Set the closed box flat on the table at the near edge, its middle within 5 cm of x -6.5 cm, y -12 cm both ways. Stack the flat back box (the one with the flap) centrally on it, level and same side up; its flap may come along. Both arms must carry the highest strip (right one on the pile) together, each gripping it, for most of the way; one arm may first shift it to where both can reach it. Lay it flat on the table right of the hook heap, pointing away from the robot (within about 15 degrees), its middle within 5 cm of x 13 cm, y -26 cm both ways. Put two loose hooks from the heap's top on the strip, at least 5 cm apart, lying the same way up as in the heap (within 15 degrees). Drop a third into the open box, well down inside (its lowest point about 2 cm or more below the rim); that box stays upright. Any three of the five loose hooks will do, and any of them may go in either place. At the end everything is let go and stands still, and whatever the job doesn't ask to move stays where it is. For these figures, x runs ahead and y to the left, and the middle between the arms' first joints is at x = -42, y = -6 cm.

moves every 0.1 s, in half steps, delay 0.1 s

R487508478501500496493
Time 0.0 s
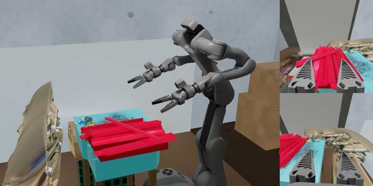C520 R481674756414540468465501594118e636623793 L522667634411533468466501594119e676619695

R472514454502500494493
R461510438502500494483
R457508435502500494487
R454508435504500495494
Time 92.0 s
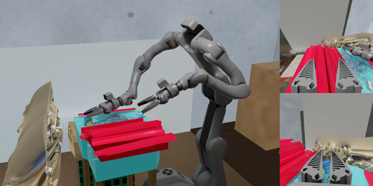C520 R413697676425509434434501575031e511645795 L499671639413545481479501598099e654647652

R526450529500500500510
R535442544500500500510
R535454547502500501525e509470572
R529468542502500501521e515480556
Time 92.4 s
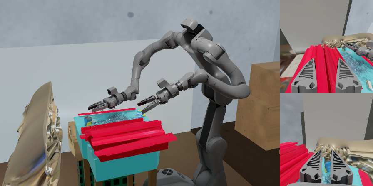C520 R421686682426508433433501574048e510639805 L499671639413545481479501598099e654647652

R527488538501502498511
R523496530
R516500519
R514500515503500500510
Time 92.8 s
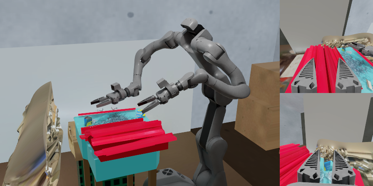C520 R425683687425508434434501575059e512637812 L499671639413545481479501598099e654647652

R514500515503500500510
R512500514503500500506
R508500513
R507500510
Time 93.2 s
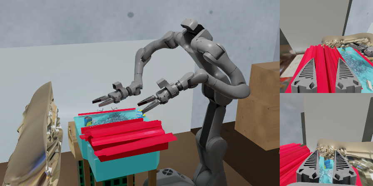C520 R427683689426509434434501575068e513635815 L499671639413545481479501598099e654647652

R506498509
R506498509
R506498509
R504500508
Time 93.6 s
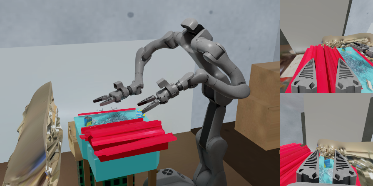C520 R429682690426509434434501575068e514634816 L499671639413545481479501598099e654647652

R502502504
hold
hold
hold
hold
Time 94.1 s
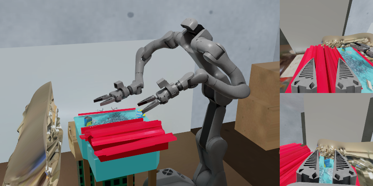C520 R429682691426509434434501575068e514634817 L499671639413545481479501598099e654647652

hold
hold
hold
hold
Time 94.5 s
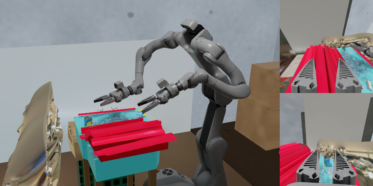C520 R429683691426510434434500575068e514634817 L499671639413545481479501598099e654647652

hold
hold
hold
hold
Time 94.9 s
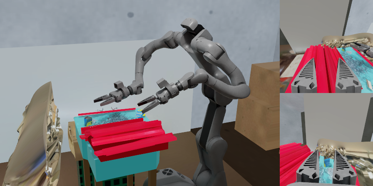C520 R429682691426510434434500575068e514634817 L499671639413545481479501598099e654647652

hold
hold
hold
hold
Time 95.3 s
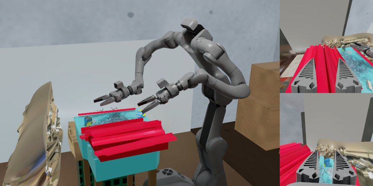C520 R429682691426510434434500575068e514634817 L499671639413545481479501598099e654647652

done
